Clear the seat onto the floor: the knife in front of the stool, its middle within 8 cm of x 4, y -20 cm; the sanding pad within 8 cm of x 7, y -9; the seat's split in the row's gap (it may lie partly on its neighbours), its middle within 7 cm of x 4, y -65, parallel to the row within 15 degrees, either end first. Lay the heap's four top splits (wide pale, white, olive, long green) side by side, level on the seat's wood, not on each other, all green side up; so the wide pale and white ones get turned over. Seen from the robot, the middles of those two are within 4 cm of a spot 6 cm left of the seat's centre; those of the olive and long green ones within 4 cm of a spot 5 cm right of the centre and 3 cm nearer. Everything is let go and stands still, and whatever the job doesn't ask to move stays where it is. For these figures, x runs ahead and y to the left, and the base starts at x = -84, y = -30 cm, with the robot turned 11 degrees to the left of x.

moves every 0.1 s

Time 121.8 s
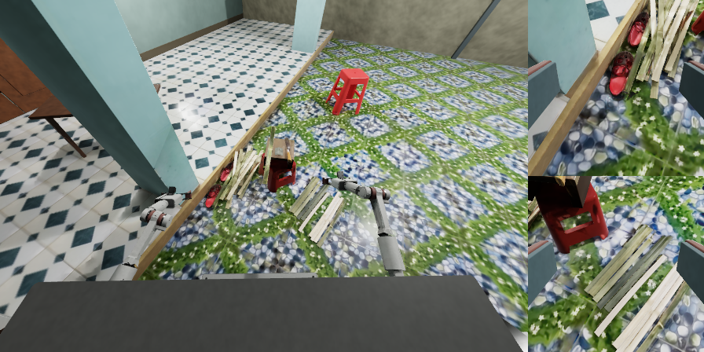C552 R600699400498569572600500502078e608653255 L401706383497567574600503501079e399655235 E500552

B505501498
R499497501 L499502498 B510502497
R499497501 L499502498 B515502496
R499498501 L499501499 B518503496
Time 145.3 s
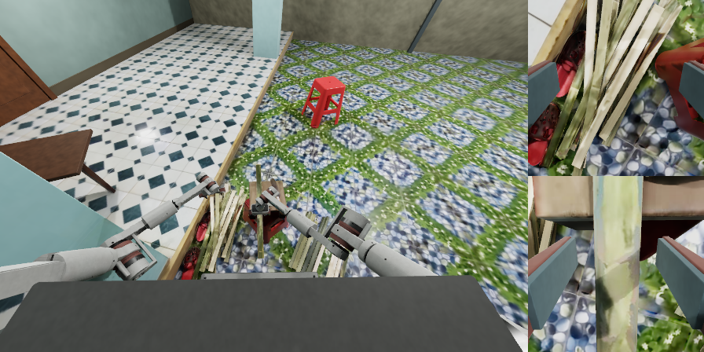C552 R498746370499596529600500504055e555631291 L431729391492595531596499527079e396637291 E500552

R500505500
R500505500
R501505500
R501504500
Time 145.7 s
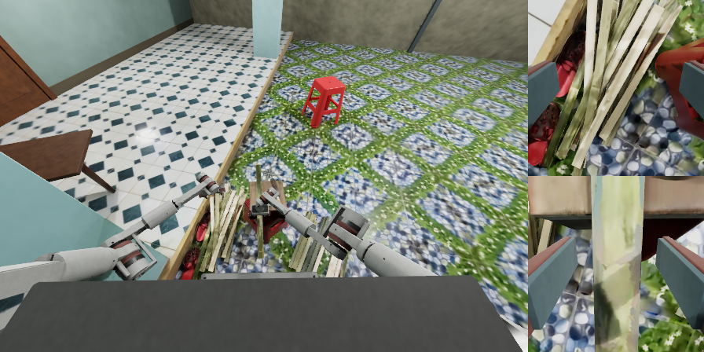C552 R498748370499596529600500504055e554630292 L431729391492595531596499527079e396637291 E500552

R500503501
R500501501
hold
hold
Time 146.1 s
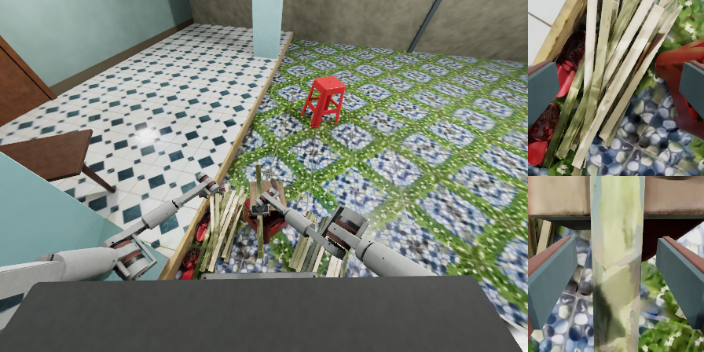C552 R498748370499596529600500504055e553629292 L431729391492595531596499527079e396637291 E500552

hold
R500501500500500500460
R500501500500500500460
R500500500500500500472
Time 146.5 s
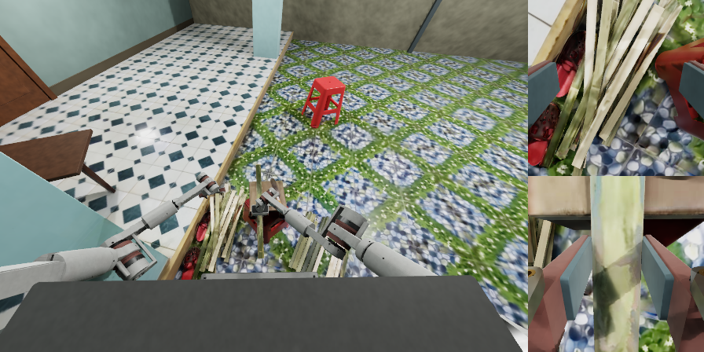C552 R498748370499596529600500504033e553629292 L431729391492595531596499527079e396637291 E500552

R500500500500500500483
R500501500500500500483
R500501499500500500483
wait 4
R501479499
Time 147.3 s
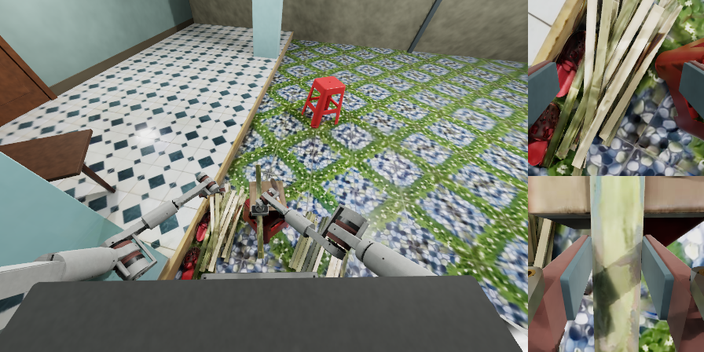C552 R498747370499596529600499504033e555630291 L431729391492595531596499527079e396637291 E500552

R502458499
R514457495501502500490
R524462489501504500490
R532470483500504500490
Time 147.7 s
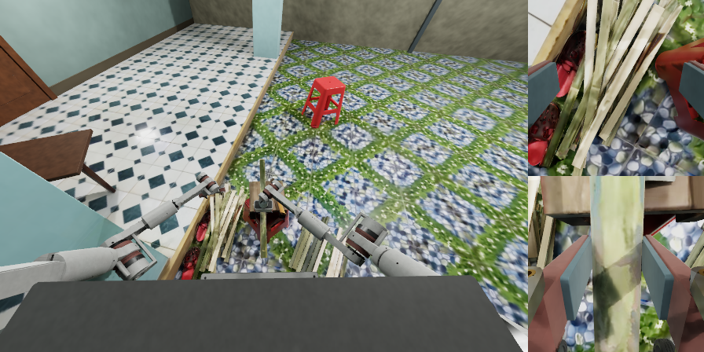C552 R504730366501596529600499501033e571638288 L431729391492595531596499527079e396637291 E500552

R535473481500505501490
R538474480500505501490
R538474480500505500490
R521486489500503500490
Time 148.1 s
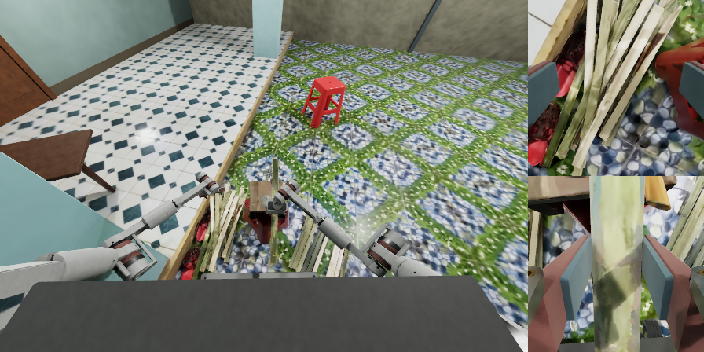C552 R519719358503596528600499494033e586644283 L431729392492595531596499527079e396637291 E500552

R505497498
hold
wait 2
R516514500499503501490e509504493
R562547497497510503490e534512475
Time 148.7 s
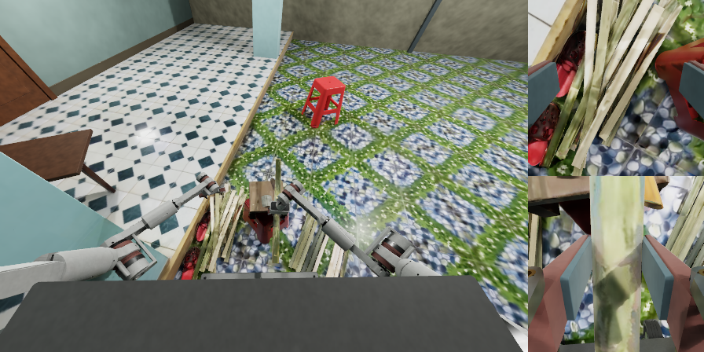C552 R524723358500596528600502491033e591645280 L431729391492595531596499527079e396637291 E500552

R623581488495519503490e563517453
R592557487495514501490e544510467
R614557478497515499490e550505460
R662566469500520499490e570500442
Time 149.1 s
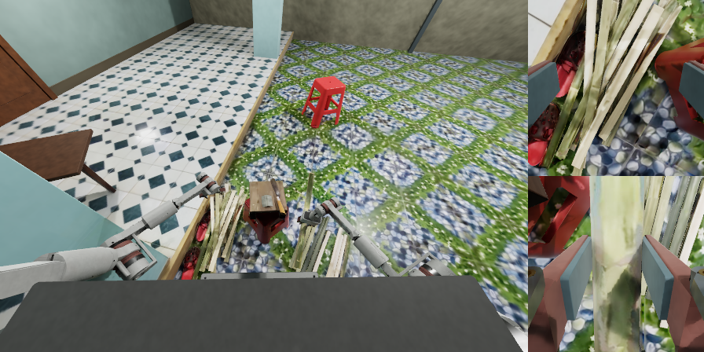C552 R561745356501597525596506472033e610649266 L431728392492595531596499527079e396637291 E500552

R622545470498515497490e549498459
R599526470500511496490e537494467
R587518478502509497490e533493470
R556511483500506497490e519495483
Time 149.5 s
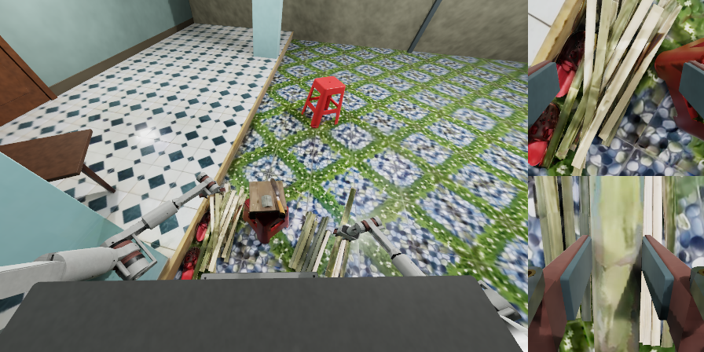C552 R616761342513597522587499451033e630647249 L432729392492595531596499527079e396637291 E500552

R511503496
hold
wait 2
R498505498e498501500
R495519492e494503501
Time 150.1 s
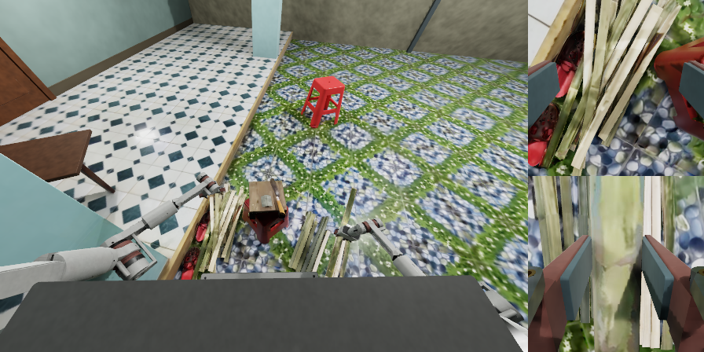C552 R616763342513596523587500451033e630647248 L431729392492595531596499527079e396637291 E500552

R490536485499501501490e488505501
R487549476e482507502
R485556469499501501490e478508502
R486559462e476508501
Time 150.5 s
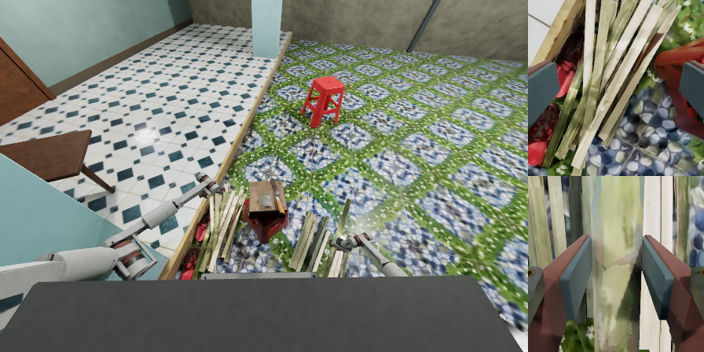C552 R611780334512597523587501450033e624649249 L431729392492595531596499527079e396637291 E500552

R488557458e474508502
R490551457e475507502
R494543459499499499490e476506502
R498533465500499498490e479505501
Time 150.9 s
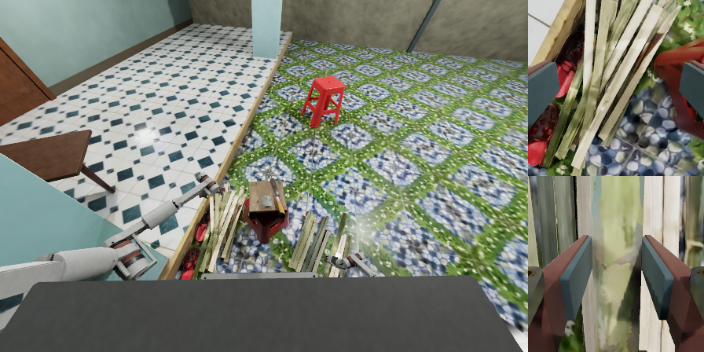C552 R608803315512597522587500451033e613652250 L431729392492595531596499527079e396637291 E500552

R499523473e484504500
R499514483500499499490e491502500
R500506493e497501501
hold
